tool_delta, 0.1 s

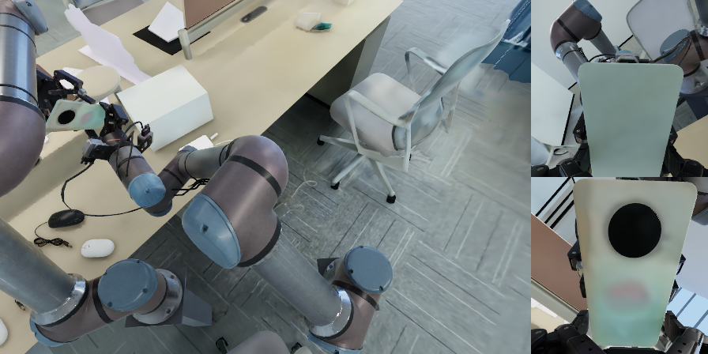R -472 592 547, -63 -3 77, 61 -63 48, 88. L -480 567 523, 79 52 -33, -61 61 -50, 84. Camera 928, 0 86 51, 100 0 0

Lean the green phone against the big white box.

R500499501500500500460 L500500500500500500460
